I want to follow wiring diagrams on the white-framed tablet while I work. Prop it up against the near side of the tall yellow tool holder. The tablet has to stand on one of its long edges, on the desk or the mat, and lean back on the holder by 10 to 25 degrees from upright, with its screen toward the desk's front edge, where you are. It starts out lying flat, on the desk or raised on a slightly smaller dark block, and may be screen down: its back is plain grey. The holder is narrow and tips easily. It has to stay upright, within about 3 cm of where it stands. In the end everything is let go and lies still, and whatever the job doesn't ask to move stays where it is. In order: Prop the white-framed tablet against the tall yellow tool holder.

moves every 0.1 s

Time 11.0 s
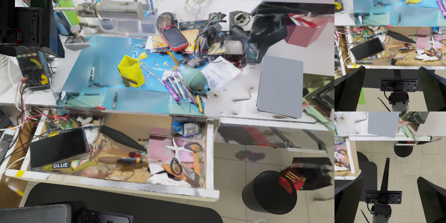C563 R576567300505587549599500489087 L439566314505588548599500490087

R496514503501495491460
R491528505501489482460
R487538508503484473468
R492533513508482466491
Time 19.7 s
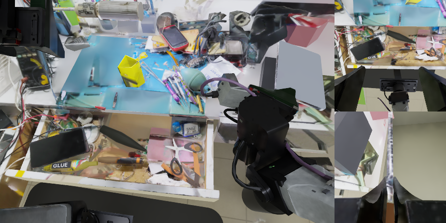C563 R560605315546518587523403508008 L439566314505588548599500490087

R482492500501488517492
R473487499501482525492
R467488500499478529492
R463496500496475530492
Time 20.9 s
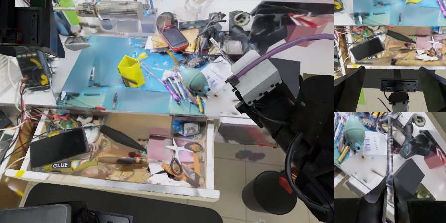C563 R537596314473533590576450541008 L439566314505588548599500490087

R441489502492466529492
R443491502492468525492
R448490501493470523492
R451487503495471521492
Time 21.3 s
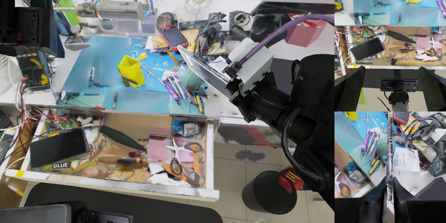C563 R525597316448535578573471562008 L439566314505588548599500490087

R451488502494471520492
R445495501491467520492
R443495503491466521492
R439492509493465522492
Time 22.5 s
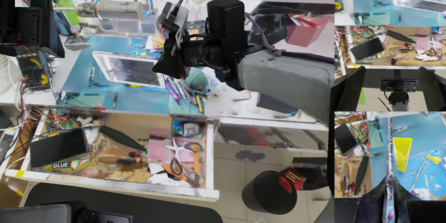C563 R483606338406525524527508596008 L439566314505588548599500490087

R488502487496487505492
R492503484496488504492
R494503484495489504492
R494503485496490504492
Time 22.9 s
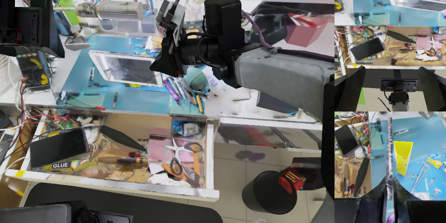C563 R482606338406524523525508596008 L439566314505588548599500490087

R494505485495490504492
R495505486496491503492
R496502488496492503492
R497498490498494503492
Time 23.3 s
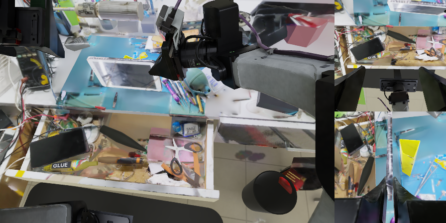C563 R481608336404523517520511597008 L439566314505588548599500490087

R497497492499495502492
R499498495499497501492
R499499498
hold
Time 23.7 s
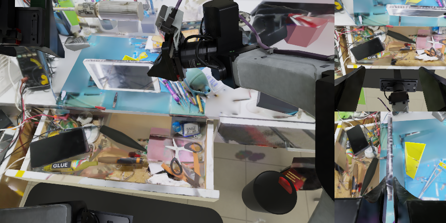C563 R480607335403521513516512598008 L439566314505588548599500490087

hold
R501502500
R501502500
hold
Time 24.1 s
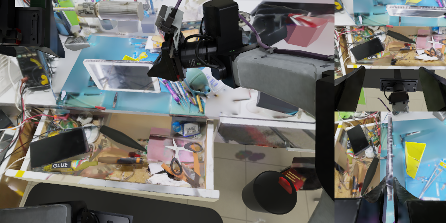C563 R480607335403522513516513598008 L439566314505588548599500490087

hold
hold
hold
hold
R497506508502500503492
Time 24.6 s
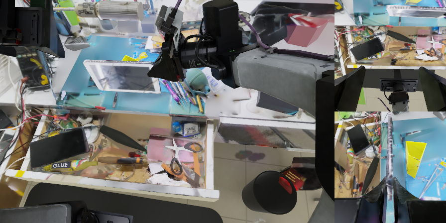C563 R480607334403522513516513598008 L439566314505588548599500490087

R494512515502500505492
R492518518502500507492
R493517517502499507492
R495504511504499506492
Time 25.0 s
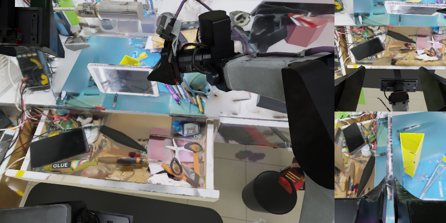C563 R478617338403520513516518597008 L439566314505588548599500490087

R497497508504499506492
R499495506504499506492
R499497506503499505492
R500503504500499504492
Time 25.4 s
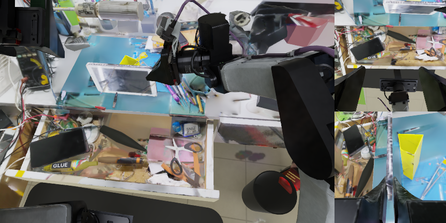C563 R477618339402517512515518597008 L439566314505588548599500490087

R500505504
R501502504500500503492
R501502504500500503492
R501502503499500503492
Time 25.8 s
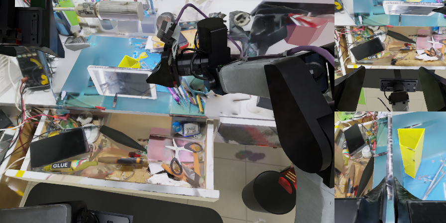C563 R477620339402517511514521597008 L439566314505588548599500490087

R501500503
R502501504499500502492
R502502505498500502492
R502502505
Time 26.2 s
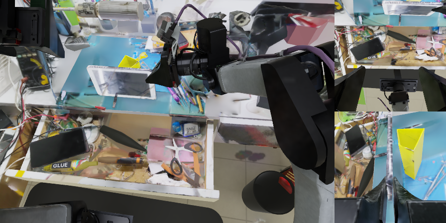C563 R476621340402516510513523596008 L439566314505588548599500490087

R503502503
R504501502
R504501502
R504501502
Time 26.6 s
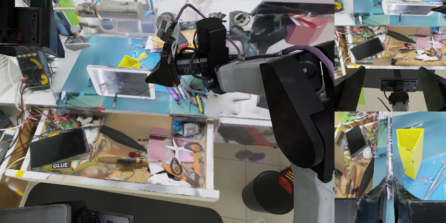C563 R476621340402516510513524596008 L439566314505588548599500490087

R504501502
R504501502
R504501502
R502500501
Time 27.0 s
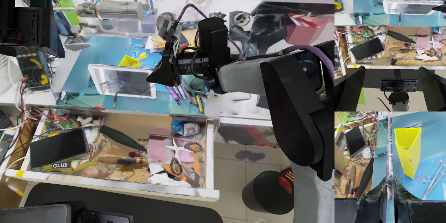C563 R477621340402515510514524596008 L439566314505588548599500490087

hold
R500502498
R500502498
R500503498
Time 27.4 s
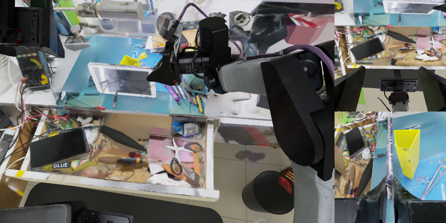C563 R477621341402514510513523596008 L439566314505588548599500490087

R500503498
R500503498
R500503498
R500503498
R500503498
R500502499
hold
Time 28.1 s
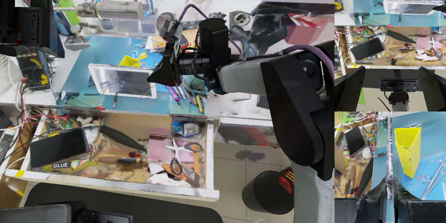C563 R477621340402514510514524596008 L439566314505588548599500490087

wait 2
R500500500500500500532
R500499500500500500532
R500499501499501500526
hold
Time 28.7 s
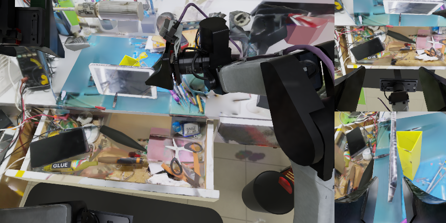C563 R477620340401513509512522597039 L439566314505588548599500490087

R507499501497502499500
R514496500497502498500
R524492500497502498500
R532488500497502498500
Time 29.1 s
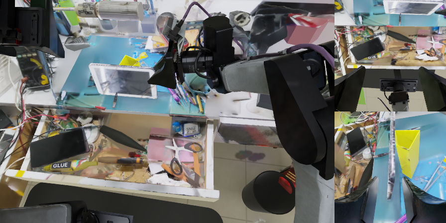C563 R480619341401512509512522597039 L439566314505588548599500490087

R535480490499502498500
R534473480502501497500
R527469468505500497500
R522467463507500496500
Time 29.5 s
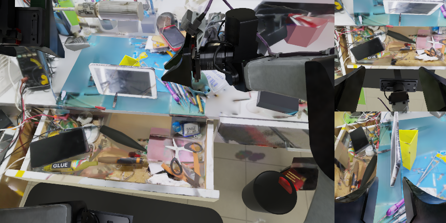C563 R490610336401512511513516598039 L439566314505588548599500490087

R517475465506501496500
R515483471504501496500
R511495483500502496500
R509504490497502497500
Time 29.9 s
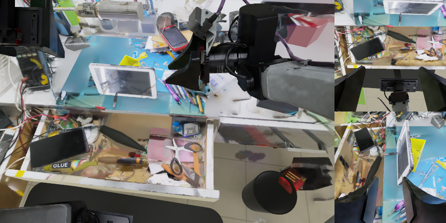C563 R492603329401511511512507599039 L439566314505588548599500490087

R507507494495502497500
R507507494495502497500
R506505495495502497500
R506505495495502497500
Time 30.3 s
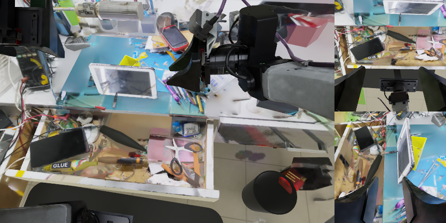C563 R493604329401512511512507599039 L439566314505588548599500490087

R505503495496502498500
R503502497496502498500
R502503498497502498500
R501503500498502499500
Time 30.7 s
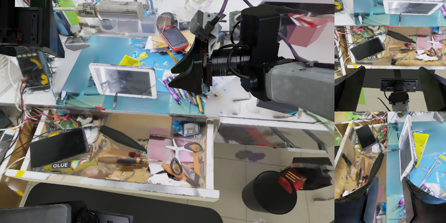C563 R494604327402514511513510599039 L439566314505588548599500490087

R501502501
hold
hold
R500498502
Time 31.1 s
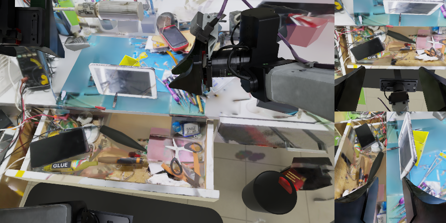C563 R494605328402515512514510598039 L439566314505588548599500490087

R500499501
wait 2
R499498501
R499498501
R499498501
hold
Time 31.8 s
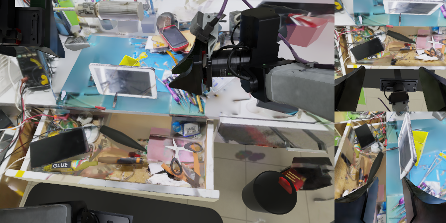C563 R494605328402515513514510598039 L439566314505588548599500490087

hold
hold
hold
hold
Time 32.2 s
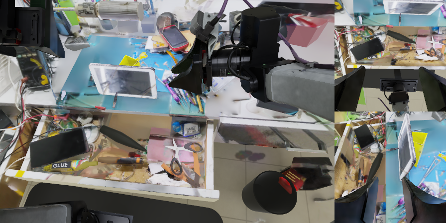C563 R494604328402514513514510598039 L439566314505588548599500490087

hold
hold
hold
hold
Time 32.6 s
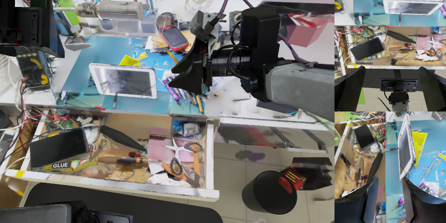C563 R494604328402514513514510598039 L439566314505588548599500490087

done
